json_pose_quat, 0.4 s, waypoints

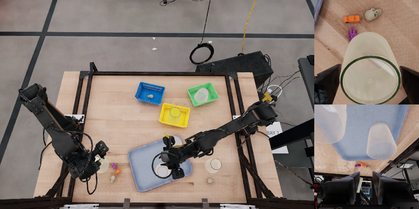R -183 -11 142, -15 63 -76, -97 -23 0, 23. L -189 290 119, -10 -19 -98, -67 74 -7, 62. Camera -302 16 1030, 41 0 -91, 0 -100 1
{"right": {"position": [-0.183, -0.011, 0.142], "rotation": [0.215, -0.737, 0.580, 0.271], "gripper": 0.023}, "left": {"position": [-0.189, 0.290, 0.119], "rotation": [0.080, 0.355, -0.929, 0.069], "gripper": 0.062}}

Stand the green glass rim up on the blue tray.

{"right": {"position": [-0.180, 0.001, 0.173], "rotation": [0.345, -0.648, 0.565, 0.376], "gripper": 0.024}, "left": {"position": [-0.191, 0.243, 0.143], "rotation": [0.236, 0.411, -0.854, 0.213], "gripper": 0.021}}
